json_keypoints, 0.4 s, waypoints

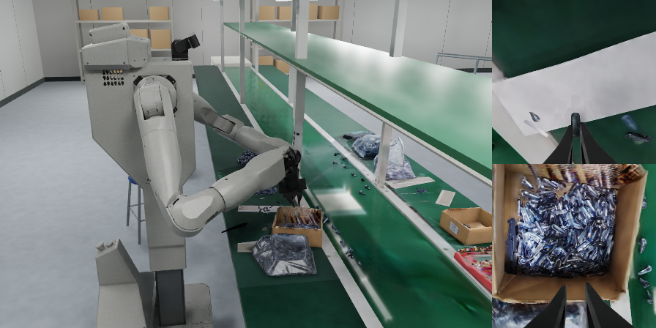R 512 -251 152, 25 16 -95, 96 -20 22, 16. L 567 31 28, 2 0 -100, -89 46 -2, 7. Camera 111 -1745 875, 13 93 -34, 99 -14 0
{"right": {"points": [482.0, -271.1, 266.0, 494.9, -247.7, 147.6, 529.2, -254.9, 155.4]}, "left": {"points": [564.2, 31.1, 147.8, 554.6, 37.6, 27.6, 578.4, 25.3, 28.0]}}

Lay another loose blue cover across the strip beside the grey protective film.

{"right": {"points": [481.1, -271.4, 265.6, 495.0, -247.8, 147.4, 528.8, -254.9, 155.3]}, "left": {"points": [586.9, 13.4, 140.8, 577.4, 15.5, 20.7, 599.2, 11.6, 20.9]}}
